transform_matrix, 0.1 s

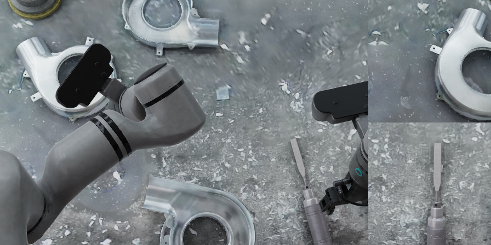R 190 -229 121, -19 -2 -98, 3 -100 2, 56. L 433 127 89, 31 30 -90, 70 -71 1, 62. Camera 124 55 948, 29 -6 -95, -22 -98 0
right matrix: 0.982 0.027 -0.185 0.190 0.024 -1.000 -0.020 -0.229 -0.186 0.016 -0.982 0.121; gripper: 0.056
left matrix: 0.636 0.705 0.314 0.433 0.637 -0.710 0.301 0.127 0.435 0.009 -0.900 0.089; gripper: 0.062

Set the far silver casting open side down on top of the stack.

right matrix: 0.982 0.028 -0.184 0.190 0.024 -0.999 -0.020 -0.229 -0.185 0.016 -0.983 0.121
left matrix: 0.643 0.673 0.365 0.454 0.586 -0.740 0.330 0.147 0.492 0.002 -0.871 0.083; gripper: 0.064
